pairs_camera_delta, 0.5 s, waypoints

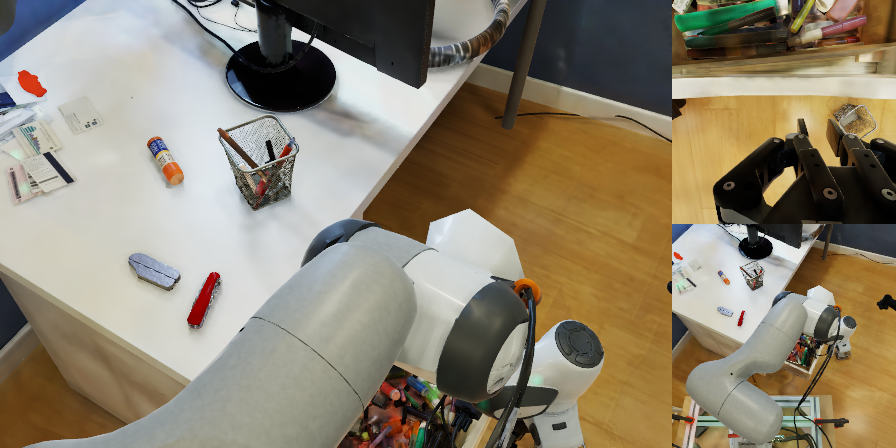R 285 354 1239, -9 57 81, 52 -67 53, 27. Camera 900, 0 -62 -78

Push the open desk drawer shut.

position x=-26 y=-11 z=+11 rotation rx=+1.8 ry=-2.0 rz=+1.4 grip=-1
